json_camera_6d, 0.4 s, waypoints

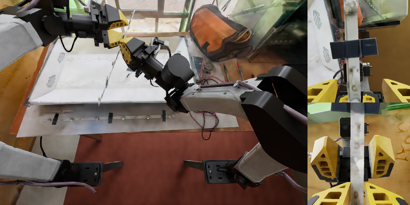R -89 -173 392, -78 -63 -4, -31 32 89, 14. L -95 -225 402, 92 -13 38, 33 -29 -90, 49. Camera 563, 0 -39 -92
{"right": {"position": [-0.089, -0.173, 0.392], "rotation": [0.547, -0.708, 0.447, -0.311, 0.324, 0.894], "gripper": 0.014}, "left": {"position": [-0.095, -0.225, 0.402], "rotation": [-0.221, -0.949, 0.223, 0.329, -0.288, -0.899], "gripper": 0.049}}

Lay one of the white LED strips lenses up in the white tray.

{"right": {"position": [-0.089, -0.173, 0.392], "rotation": [0.545, -0.709, 0.447, -0.310, 0.325, 0.894], "gripper": 0.000}, "left": {"position": [-0.093, -0.226, 0.413], "rotation": [-0.249, -0.940, 0.234, 0.347, -0.313, -0.884], "gripper": 0.048}}
